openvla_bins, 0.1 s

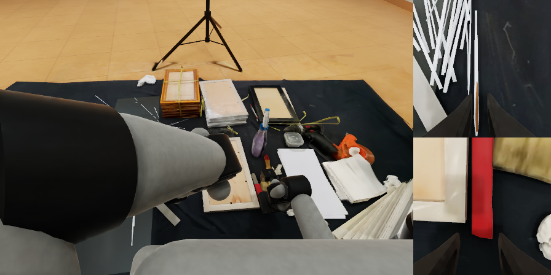R 221 249 744, -6 48 87, 99 -8 11, 38. L -155 198 799, -16 18 97, 96 -20 20, 16. Base. Camera 749, 1 -70 -71

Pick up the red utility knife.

128 129 130 129 128 128 113 129 130 131 128 129 129 48 128 128 128
